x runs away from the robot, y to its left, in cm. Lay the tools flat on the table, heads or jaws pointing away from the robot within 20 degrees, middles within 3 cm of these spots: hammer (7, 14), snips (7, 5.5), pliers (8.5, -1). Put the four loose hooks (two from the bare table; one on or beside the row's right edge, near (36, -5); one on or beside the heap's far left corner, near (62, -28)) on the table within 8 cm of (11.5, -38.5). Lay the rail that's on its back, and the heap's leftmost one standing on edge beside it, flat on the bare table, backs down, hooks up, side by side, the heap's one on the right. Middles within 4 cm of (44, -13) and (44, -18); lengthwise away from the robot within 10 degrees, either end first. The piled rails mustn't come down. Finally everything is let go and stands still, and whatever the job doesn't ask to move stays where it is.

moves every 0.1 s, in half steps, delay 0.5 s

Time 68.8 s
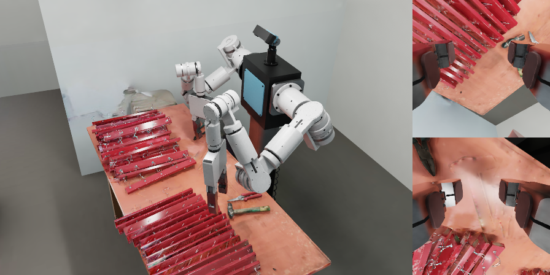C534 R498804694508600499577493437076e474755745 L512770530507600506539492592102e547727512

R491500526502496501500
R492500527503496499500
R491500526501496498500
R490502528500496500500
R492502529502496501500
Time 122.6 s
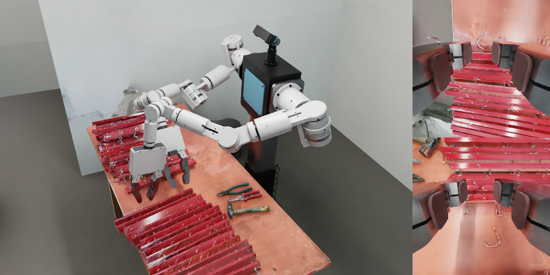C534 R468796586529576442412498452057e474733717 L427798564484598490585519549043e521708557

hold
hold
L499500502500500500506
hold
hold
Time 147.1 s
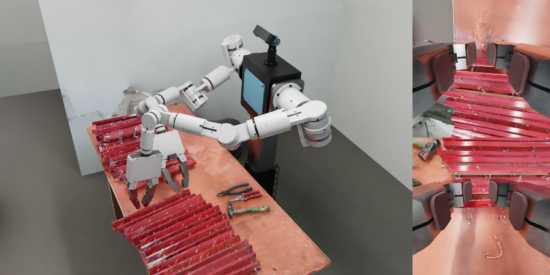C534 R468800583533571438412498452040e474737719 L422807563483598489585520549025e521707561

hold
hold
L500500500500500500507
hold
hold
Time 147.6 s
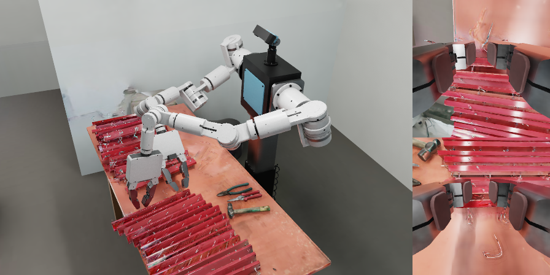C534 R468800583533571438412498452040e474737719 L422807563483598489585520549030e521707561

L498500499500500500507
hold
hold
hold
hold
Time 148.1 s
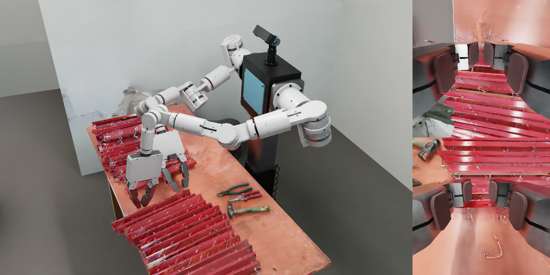C534 R468800583533571438412498452040e474737719 L422807563483598489585520549027e521707561

hold
hold
hold
hold
hold
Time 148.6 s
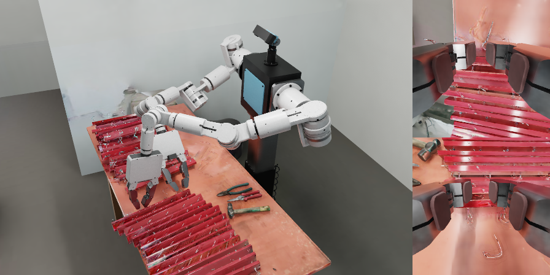C534 R468800583533571438412498452040e474737719 L422807562483598489585520550029e521707561

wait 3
R499496504502510488507 L499488502502486501500
R497490508507520475507 L499478502504470501500
R497490509509522474506 L499472504504466501507
R495490509509522474505 L499472504504466501500e498456540
R495490507509522474507 L500472506504466501505e499480521
R495488507511522474506 L502476505503466499511
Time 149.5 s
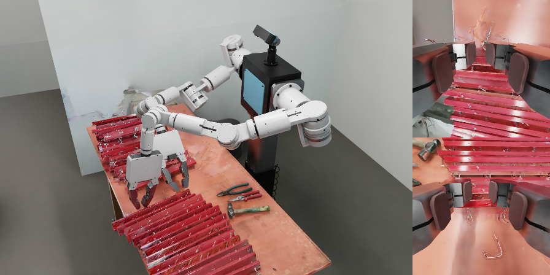C534 R469800583533571438412500453043e474736719 L422807562484598489584520551029e521706562

R497488509511522476506 L508484507503466499500
R495490509509522476506 L511488510505466498509
R495492509509522474507 L517494511505466498505
R495492507509522474505 L520498509503466497500
R494494506509522474506 L522498510503468499505
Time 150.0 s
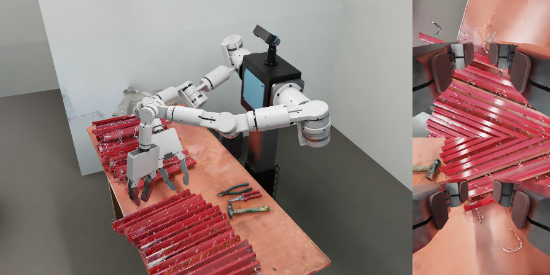C534 R468798585537568437407526473056e473736720 L423801563485598487563519576033e520699569

R493496508509522474505 L522498510504468499500
R494498506509522474507 L522500510504466499500
R494500506509522474505 L524502511504466501508e501524475
R494502506509522474507e493506519 L524500509504466501506e501530467
R494502506509522476505e493506519 L525504502502470501500e501522479
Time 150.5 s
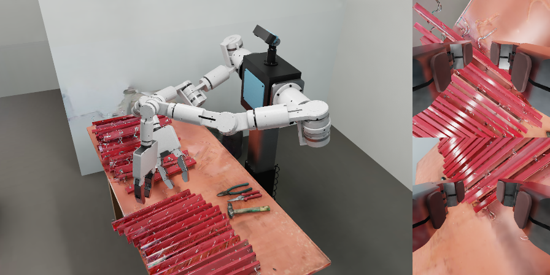C534 R467795587540564435413549496068e472737722 L427799565489599487535516592043e520700570

R493508508507512488500 L513500505502482501500
R496504505505510487505 L511500504502484501505
R495504502507514481507 L516500504502476501500
R495504502506514483500 L515500505502478501500
R495504502507514486505 L512500507502482501508
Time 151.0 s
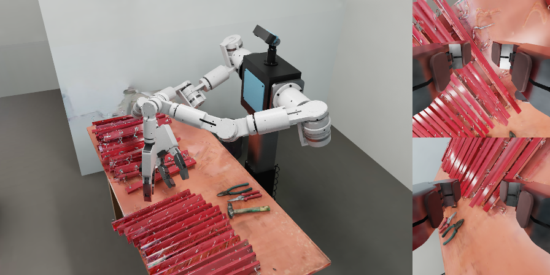C534 R466794589542560432430569518081e472738725 L433798568492599487504513599048e520705566

R495506502507512488505 L512500507502482501500
R495506502505512487500 L513500505502482501500e500500487
R495504502504510489500 L509500503502486501507e500498487
R497504503503508491505 L510500497500488500500
R496504501503508491505 L509500503500486500500
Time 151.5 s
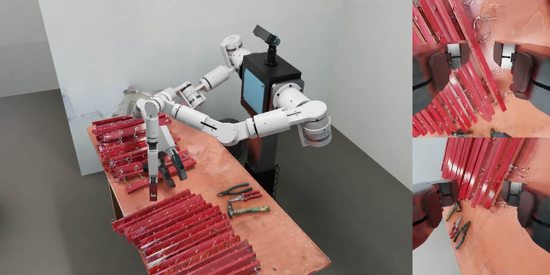C534 R464796590542558430444577530087e471740727 L437798569494599488485511598053e521708564

R496504501503508491500 L508500503502488501508
R498502499503508491500 L508500503502490501500
R497502501503506492500 L508500503500490500500
R497502501502506494500 L506500502500492500505
R497502501502504494500 L504500501502494501500e500494489
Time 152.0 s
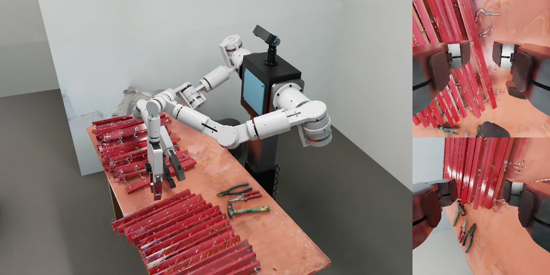C534 R463797590541557429455580539093e472742729 L440798570496599488471510595054e521710562

R499502502502504494505 L504500501502494501505e500494487
R500504500502504494505 L503500497500494500507
R498502499501504496500 L504500501500494500500
R497502501501504496500 L506500502500492500507
R499502502502504494500 L504500501500494500500
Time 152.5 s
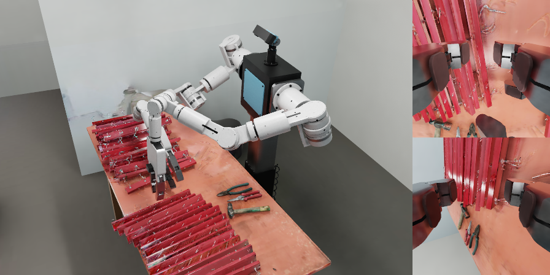C534 R462798590541556428464582544095e472744730 L442798571497599489462509592054e521712561

R497502501502504494500 L504500501500494500500
R498502499502504494500 L504500501502494501506
R498502499502504494500 L506500502502494501500
R497500501501504496500e496500511 L504500501500494500500
R497500501501504496500e495502513 L504500501500494500500e500494494
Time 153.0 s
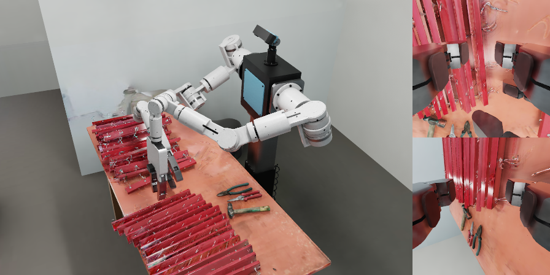C534 R462798590540555427469583546099e472744730 L443798571497599490456508590056e521712560

R499508504503504497500 L503498503500494500500
hold
hold
hold
hold
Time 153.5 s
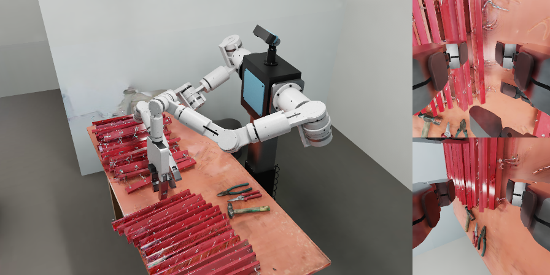C534 R461798590540554426475584548101e472744731 L444798572497599490452507587058e522713559

hold
hold
L501500498500500500505
hold
hold
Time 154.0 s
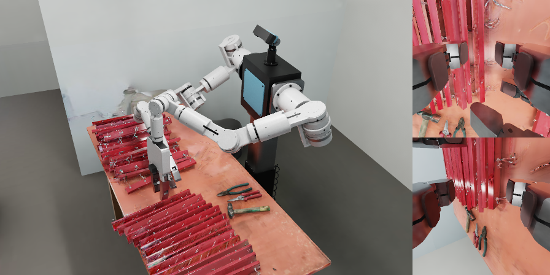C534 R461798590540554426477584549101e472745732 L445798572498599490450508586059e522712558

L500502500500500500506
hold
hold
L500500500500500500507
hold
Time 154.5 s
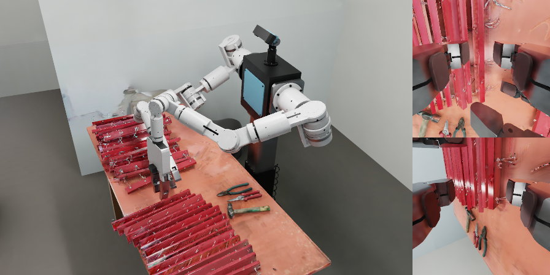C534 R461798590540554426477584549101e472745732 L445798572498599490450508586057e522712558

hold
L500500500500500500506
hold
hold
L500500500500500500506
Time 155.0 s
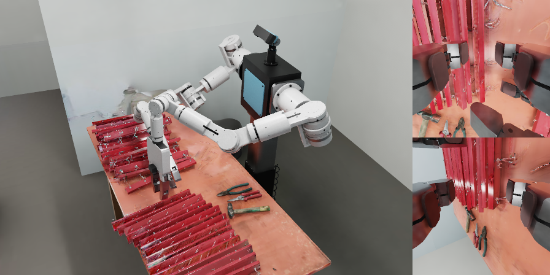C534 R461798590540554426477584549101e472745732 L445798572498599490450508586056e522712558

hold
hold
L500500500500500500505
hold
hold
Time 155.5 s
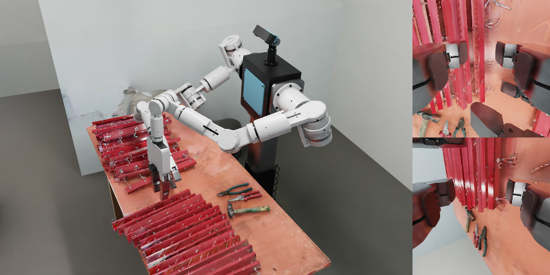C534 R461798590540554426477584549101e472745732 L445798572498599490450508586059e522712558

L500498500500500500505
hold
hold
hold
hold
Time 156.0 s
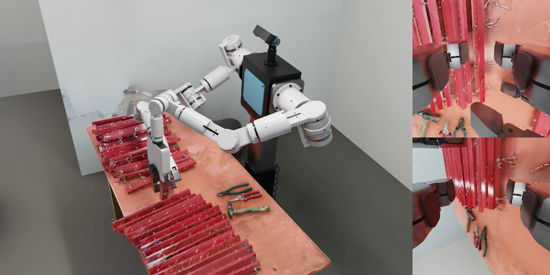C534 R461798590540554426477584549101e472745732 L445798572498599490450508586059e522712558

hold
hold
hold
L500500500500500500505
hold
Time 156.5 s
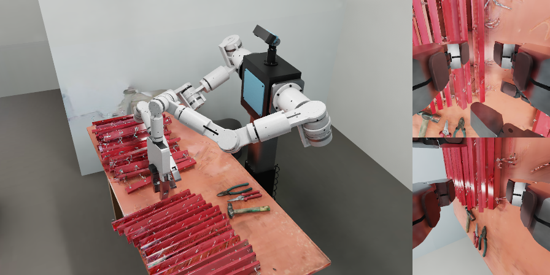C534 R461798590540554426477584549101e472745732 L445798572498599490450508586057e522712558

hold
L500500500500500500506
hold
hold
L500502500500500500505
